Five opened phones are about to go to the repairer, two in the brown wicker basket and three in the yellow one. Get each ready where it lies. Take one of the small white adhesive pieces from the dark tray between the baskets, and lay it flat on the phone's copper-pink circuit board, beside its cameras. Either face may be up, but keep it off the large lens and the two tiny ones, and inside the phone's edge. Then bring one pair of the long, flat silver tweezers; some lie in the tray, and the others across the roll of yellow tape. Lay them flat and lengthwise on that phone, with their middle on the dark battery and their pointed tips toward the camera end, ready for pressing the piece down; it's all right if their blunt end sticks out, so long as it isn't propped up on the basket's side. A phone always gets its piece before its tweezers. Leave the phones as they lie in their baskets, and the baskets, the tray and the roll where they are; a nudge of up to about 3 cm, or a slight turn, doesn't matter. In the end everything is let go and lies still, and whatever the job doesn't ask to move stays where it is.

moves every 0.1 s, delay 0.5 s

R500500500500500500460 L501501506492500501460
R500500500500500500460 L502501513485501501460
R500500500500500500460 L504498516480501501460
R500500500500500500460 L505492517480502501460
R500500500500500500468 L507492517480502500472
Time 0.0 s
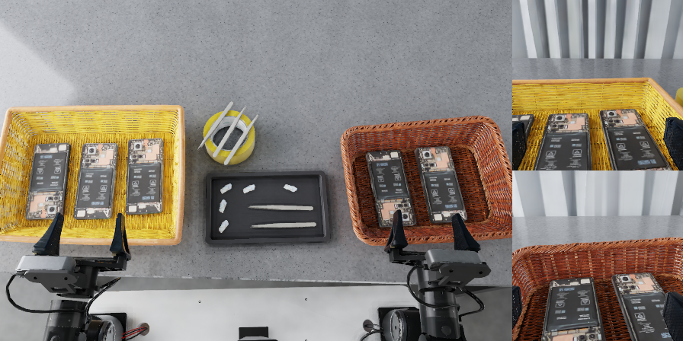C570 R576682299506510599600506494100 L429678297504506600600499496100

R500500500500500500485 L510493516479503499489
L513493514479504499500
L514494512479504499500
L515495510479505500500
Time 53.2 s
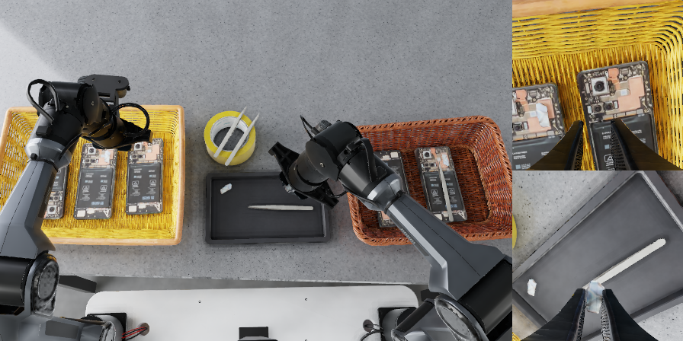C570 R520687313482598511575521437011 L440689336506598519599497486020

R548501495507479491500 L544494511504509497500
R548502495507479491500 L544494511504509497500
R548505494505479490500 L545494510505509497500
R547508495504478489500 L545494509505509497500
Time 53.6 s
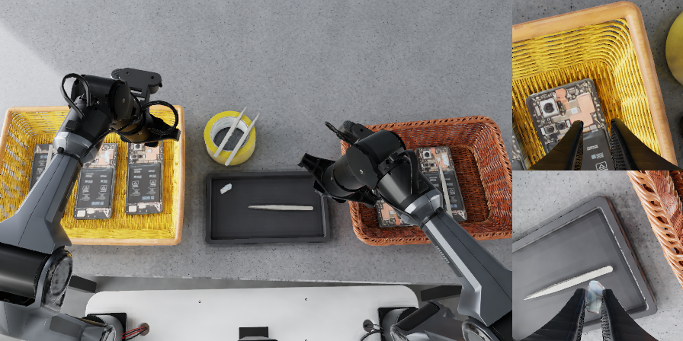C570 R533686312483598514587521455011 L452690339508598519597496476020

R543513496501480490500 L542494509505508497500
R537516496498483491500 L537493510505507498500
R530517498497487492500 L530492509505506498500
R520512500497492494500 L520491507505504498500
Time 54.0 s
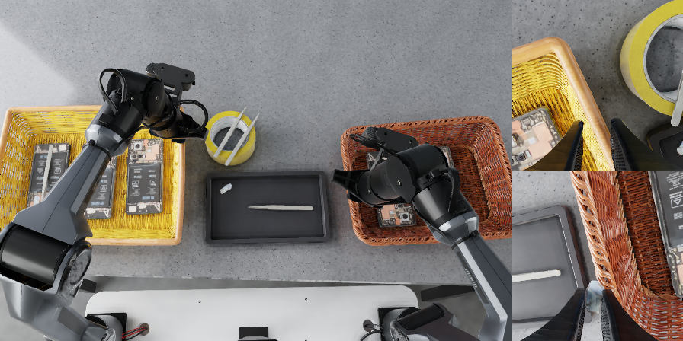C570 R547686309486598517596517478011 L465690342511597520594497466020

R514513501496495496500 L516492506504503498500
R511516502494497497500 L514493506504503498500
R510518502493498497500 L514493506504503498500
R509517502493498497500 L513492506504502498500
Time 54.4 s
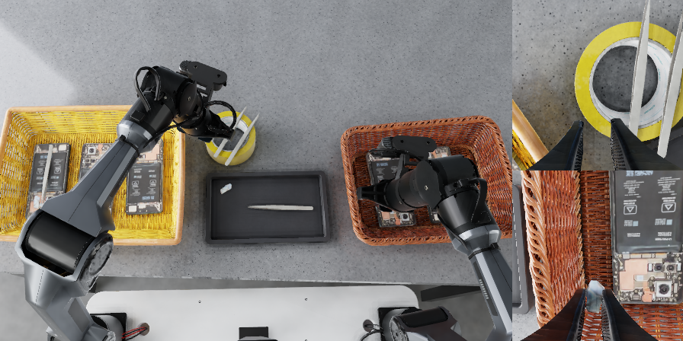C570 R560689306491598516600509500011 L478692343513597520590497457020

R508515501494499497500 L512491506504502498500
R508514501495499497500 L511491506504502498500
R508514501495499497500 L510491506504502498500
R508514501495499497500 L510491506504502498500
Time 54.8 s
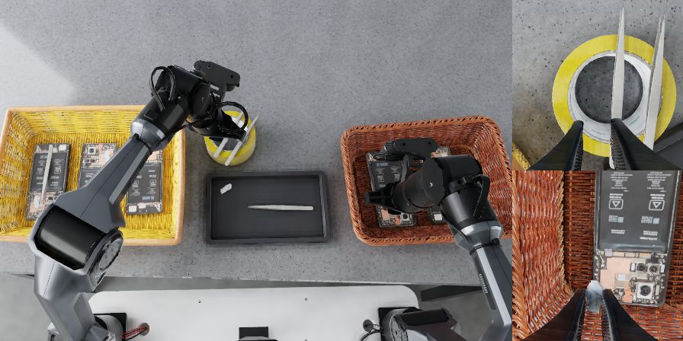C570 R564693306493599511600507506011 L483693344513597520589497454020

R507511501496499498500 L508489506504502498500
R506509500497500498500 L507488505504501498500
R506507500498500498500 L505487504504501498500
R505506500 L504487504504501498500
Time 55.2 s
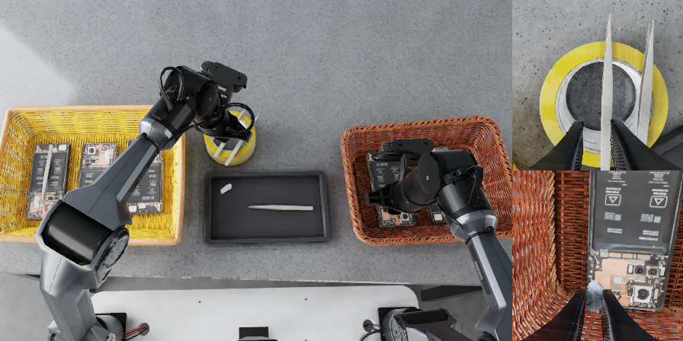C570 R564696306494600506600506508011 L485694345514597520588497452020

R505506500 L504487504504501498500
R505506500 L503488504504501498500
R504504500 L503489503504501498500
R503502500 L502491502503501499500
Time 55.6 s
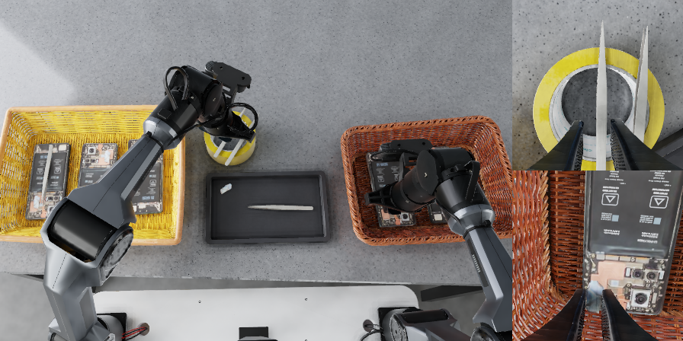C570 R565697306494600504599506508011 L486695345514597520587498451020

R502501500 L502492502503501499500
L501495502
L501497501
hold
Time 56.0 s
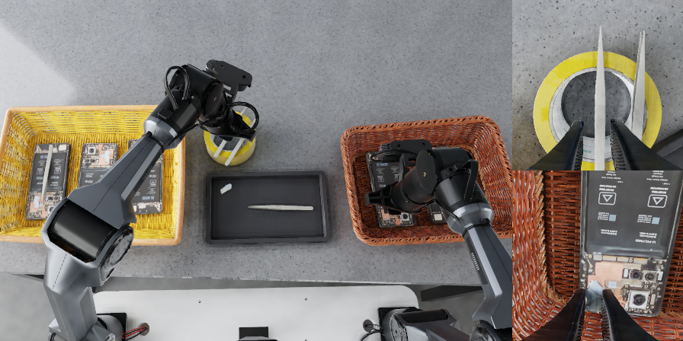C570 R566699306495600503600504508011 L487694345514597521587498451020

hold
hold
hold
hold
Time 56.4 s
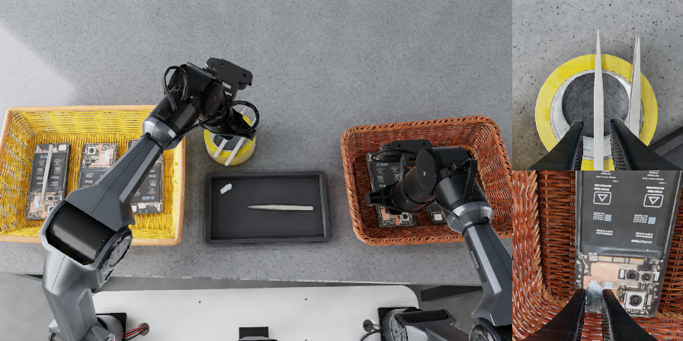C570 R566699306496600503600504508011 L487692346515596522587498450020

hold
R500504500496500500500 L501506501498500501500
R500507501492499499500 L503511503496501502500
R500508501491499499500 L503515503496501503500
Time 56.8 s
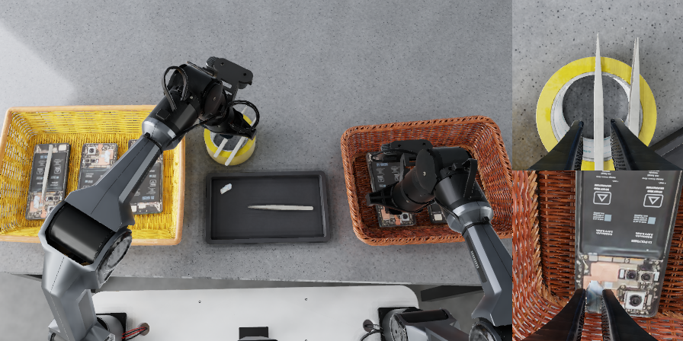C570 R566699306496600503600504508011 L487692346515596523587498450020

R500506501493499499500 L502517501495501503500
R500502500495499500500 L500514498495500502500
R499501500496499500500 L500512498496500502500
R499501500497500500500 L499511498497500502500
R499501500 L499512498497500502500
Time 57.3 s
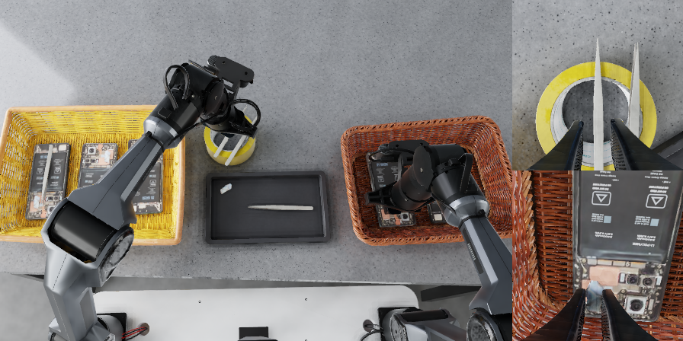C570 R566702306497600497600504508011 L488693347515596523587498450020

R499501500498500500500 L499513498497500502500
R499501500 L499514498497500502500
L499512498497500501500
L498510498
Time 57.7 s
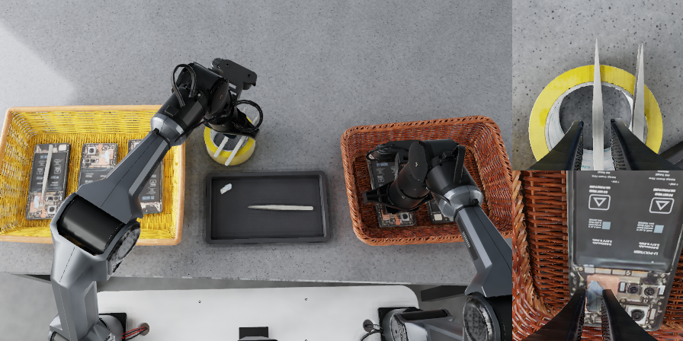C570 R566704307497600493600503508011 L488696348513597520586499450020

L498508498
L498507498
L498506499
L498506499
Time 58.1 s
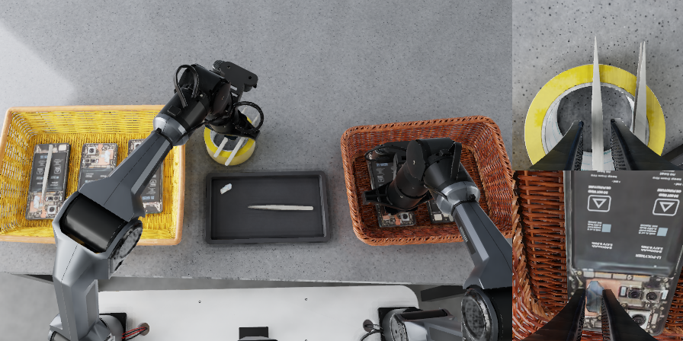C570 R566705306497600492600503508011 L489698347513597519586499449020

L498505499
L499504498
L499503498
hold
